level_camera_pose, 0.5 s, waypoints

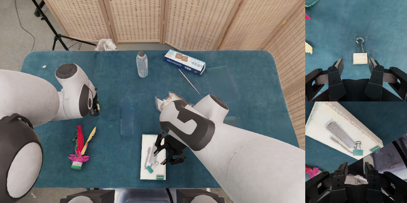R 30 758 65, -50 76 -42, 65 1 -76, 34. L -273 838 304, 1 100 -2, -26 2 97, 50. Camera 873, 0 93 37, 100 0 0
R508689266450576458565501424034 L432709326501600498474502597050

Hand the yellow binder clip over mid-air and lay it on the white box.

R509689266451576458565499424034 L431713328500600500474500597050
